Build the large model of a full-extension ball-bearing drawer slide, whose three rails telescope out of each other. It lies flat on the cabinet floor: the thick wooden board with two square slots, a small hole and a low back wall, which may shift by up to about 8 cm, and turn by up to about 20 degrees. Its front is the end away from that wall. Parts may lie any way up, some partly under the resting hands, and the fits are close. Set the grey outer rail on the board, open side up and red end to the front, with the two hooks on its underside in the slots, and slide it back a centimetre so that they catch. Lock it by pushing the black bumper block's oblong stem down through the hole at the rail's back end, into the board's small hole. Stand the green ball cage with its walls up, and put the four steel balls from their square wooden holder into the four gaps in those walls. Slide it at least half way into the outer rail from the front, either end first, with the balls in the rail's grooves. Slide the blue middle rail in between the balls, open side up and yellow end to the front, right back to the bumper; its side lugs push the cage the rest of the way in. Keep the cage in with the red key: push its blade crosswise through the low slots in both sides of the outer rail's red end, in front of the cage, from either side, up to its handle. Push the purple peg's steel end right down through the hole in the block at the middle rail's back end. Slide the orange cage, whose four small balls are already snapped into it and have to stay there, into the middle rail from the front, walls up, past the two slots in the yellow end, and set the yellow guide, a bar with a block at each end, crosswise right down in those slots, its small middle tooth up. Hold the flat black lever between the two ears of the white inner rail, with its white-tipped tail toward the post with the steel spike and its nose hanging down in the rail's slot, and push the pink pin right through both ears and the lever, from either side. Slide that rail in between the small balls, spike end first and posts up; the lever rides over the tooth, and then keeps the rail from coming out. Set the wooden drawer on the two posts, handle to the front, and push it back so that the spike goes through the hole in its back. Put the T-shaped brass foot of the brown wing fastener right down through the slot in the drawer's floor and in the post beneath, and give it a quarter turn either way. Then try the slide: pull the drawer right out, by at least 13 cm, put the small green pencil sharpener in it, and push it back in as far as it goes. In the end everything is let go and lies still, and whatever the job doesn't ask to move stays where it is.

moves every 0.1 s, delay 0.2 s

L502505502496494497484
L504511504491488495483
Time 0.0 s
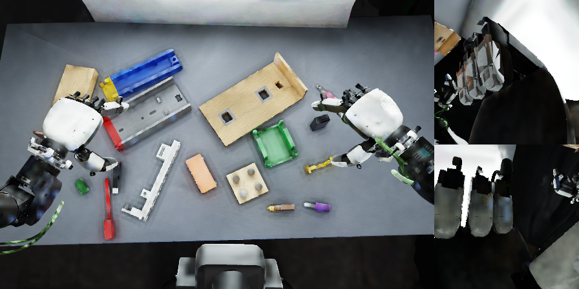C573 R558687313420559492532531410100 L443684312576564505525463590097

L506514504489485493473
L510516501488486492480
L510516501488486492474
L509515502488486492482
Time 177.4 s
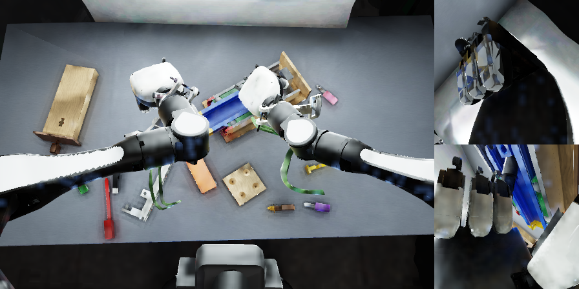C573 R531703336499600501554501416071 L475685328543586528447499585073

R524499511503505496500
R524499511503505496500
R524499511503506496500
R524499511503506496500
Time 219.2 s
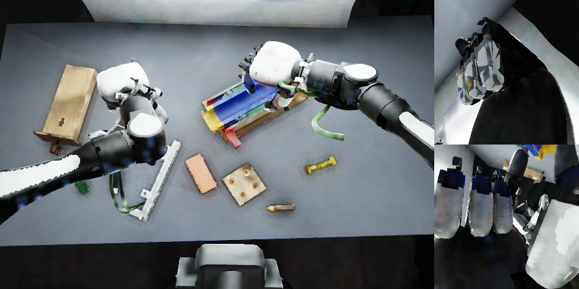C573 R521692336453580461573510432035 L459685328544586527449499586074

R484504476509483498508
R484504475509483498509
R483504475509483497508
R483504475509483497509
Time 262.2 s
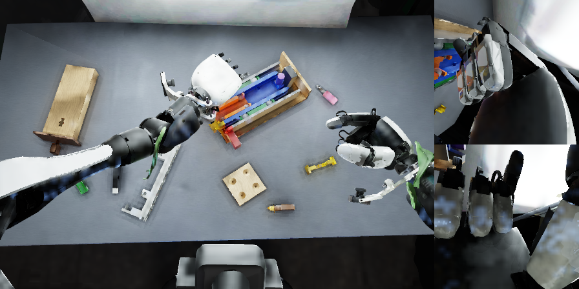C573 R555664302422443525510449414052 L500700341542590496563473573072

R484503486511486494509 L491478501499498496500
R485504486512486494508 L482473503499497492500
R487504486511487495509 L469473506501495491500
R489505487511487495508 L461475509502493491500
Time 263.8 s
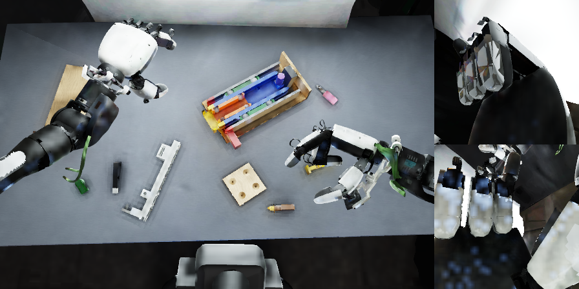C573 R541673285418477448555489417065 L469671347579561510526452584072

R499511492514488495508
R500512493514488495508
R501513495515488496509
R502513496515488496508
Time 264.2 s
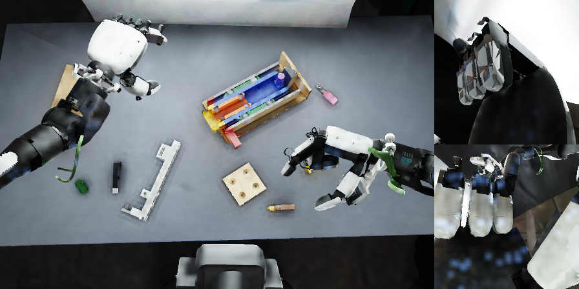C573 R541677282425493434566499425068 L466669348579561512525451584072

R502513497514488496508
R503513498514488496507
R504513500515489496508
R504513501515489496508
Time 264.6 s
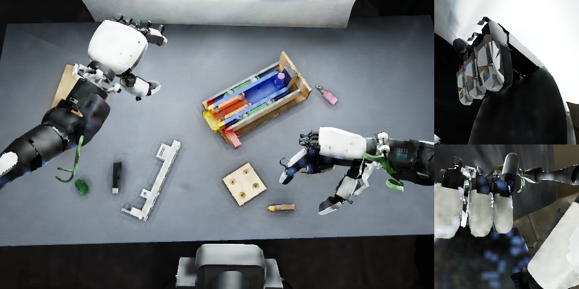C573 R542682280437512423578508438072 L467670348579561512525452584072

R505513502515488496509
R506514503515488496507
R506514505516489496508
R506513506515489496507
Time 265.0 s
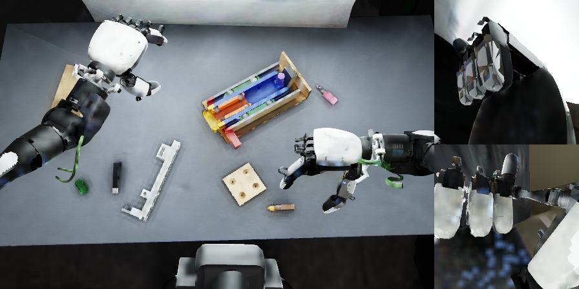C573 R544688280452533419588515454077 L467670348579561512525452584072

R507512507515488497508
R507512509515488497507
R508512510515489497508
R507512511515489497507
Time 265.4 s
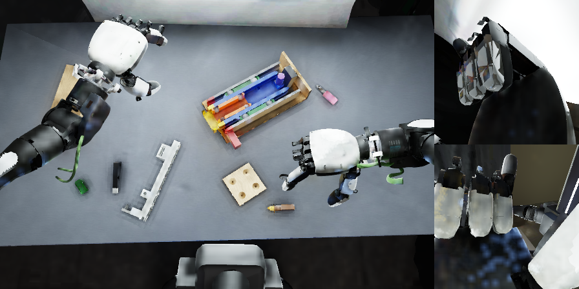C573 R547693282468553422595518473081 L467670348579561512525452584072

R508511512515488496507
R508511513515488496506
R508510515515488497507
R509509515515488497506
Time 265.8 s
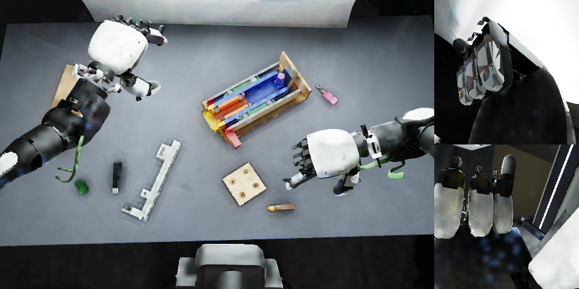C573 R551698287483571431598517493084 L467670348579561512525452584072

R509508517515488497507
R509508517514488496506
R508507518513489496506
R506505516512490497505
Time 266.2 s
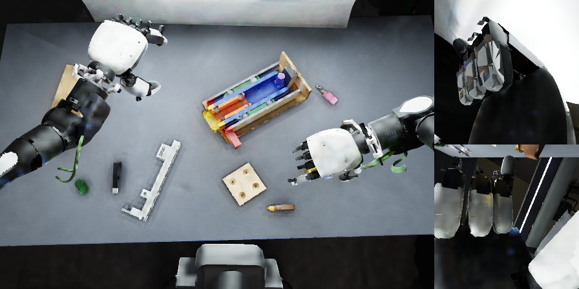C573 R555702293497584446599511513087 L467670348579561512525452584072

R505504513509492498505
R503505509506494499505
R502506507505496499500
R501506505504497499500
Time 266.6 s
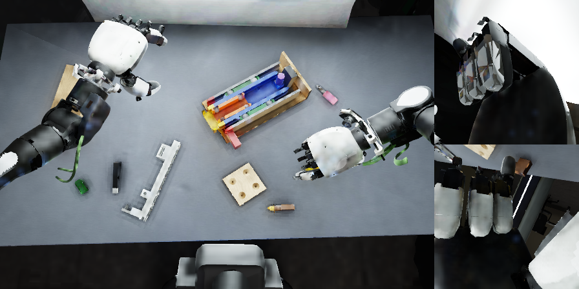C573 R558704299507591460596504527088 L467670348579561512525452584072

R501506505503497499500
R502506505503497499500
R502506505504497499500
R501504503502498499500
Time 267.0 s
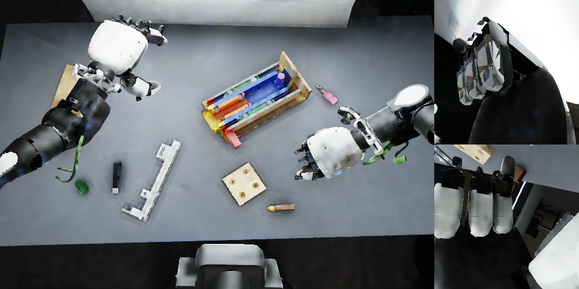C573 R559706301510593465595502531089 L467670348579561512525452584072

R500502501
hold
hold
hold
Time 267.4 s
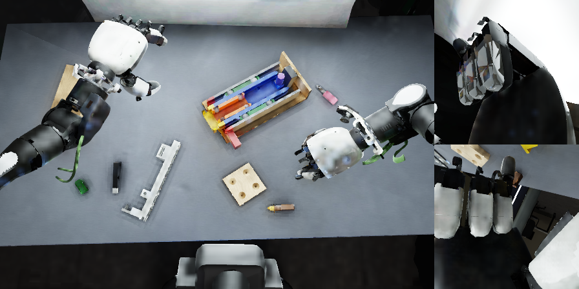C573 R559707301511594468594500534089 L467670348579561512525452584072

R500506501
R500510501500499500500
R499509500
R498508499
R499507499
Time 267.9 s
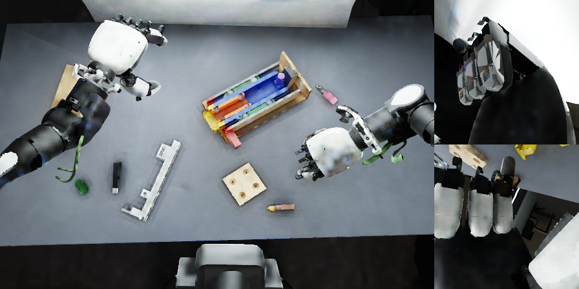C573 R560709302512594468594499534089 L467670348579561512525452584072

R499507499
R499507500
R499507500
R499507499
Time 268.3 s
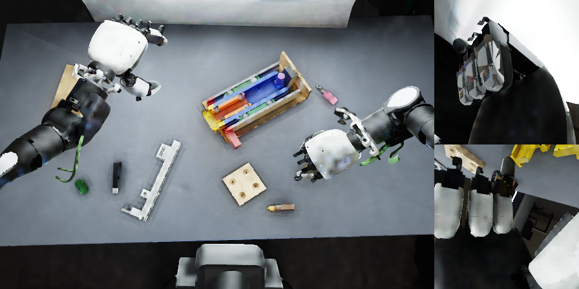C573 R560712302513594468594499535089 L467670348579561512525452584072

R498504499500500500460
R498501499500500500460
R499501500500500500460
R501501501500500500460
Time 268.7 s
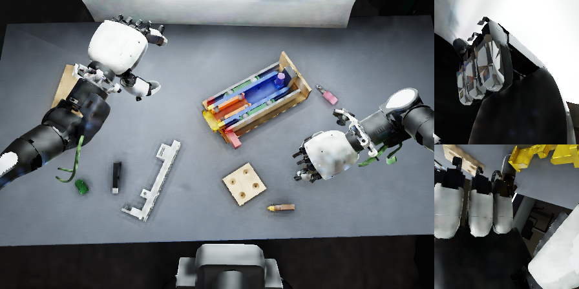C573 R559713302512594468594500535074 L467670348579561512525452584072

R500501500500500500460
R500501500500500500460
hold
hold
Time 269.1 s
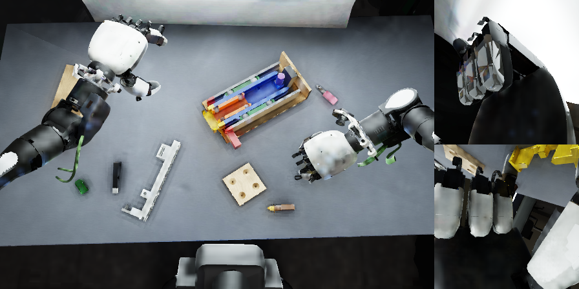C573 R559713302512594468594500535068 L467670348579561512525452584072

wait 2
R499488500
R499475500
R486464510503504503490
R476459521506509504490
R472467524507510504490
R472475522506509505490
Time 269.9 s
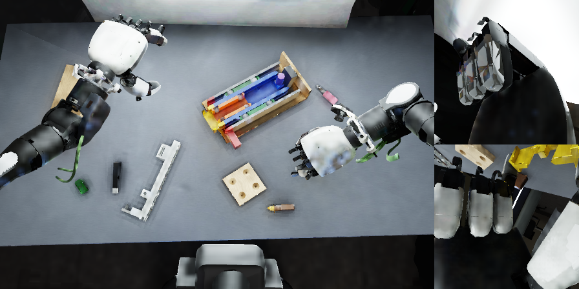C573 R555705304510594468595501532067 L467670348579561512525452584072

R474481520505509504490
R483487513503506503490
R481487513503507504490
R476487516503509504490
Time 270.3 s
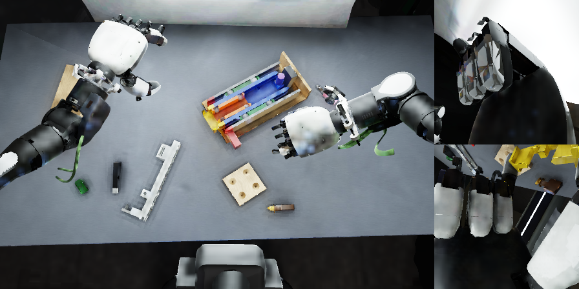C573 R545697312502597475598503520067 L467670348579561512525452584072

R470485520504511505490
R479489512502507504490
R478490511501507504490
R473488515502510504490
